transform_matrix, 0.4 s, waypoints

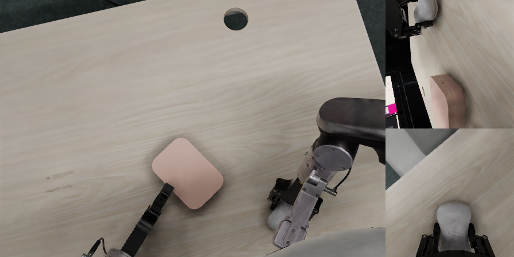R 203 -138 21, -28 25 -93, 65 76 1, 43. L 275 83 38, 67 -62 -42, -21 38 -90, 47. Camera 155 54 1092, 22 -5 -98, -24 -97 0
right matrix: -0.707 0.649 -0.282 0.203 0.599 0.761 0.250 -0.138 0.377 0.007 -0.926 0.021; gripper: 0.043
left matrix: -0.713 -0.214 0.667 0.275 -0.690 0.379 -0.616 0.083 -0.121 -0.900 -0.418 0.038; gripper: 0.047

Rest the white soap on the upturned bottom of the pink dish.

right matrix: -0.709 0.646 -0.283 0.203 0.596 0.763 0.249 -0.138 0.377 0.008 -0.926 0.021; gripper: 0.025
left matrix: -0.868 -0.189 0.460 0.257 -0.497 0.328 -0.803 0.118 0.001 -0.926 -0.379 0.056; gripper: 0.055
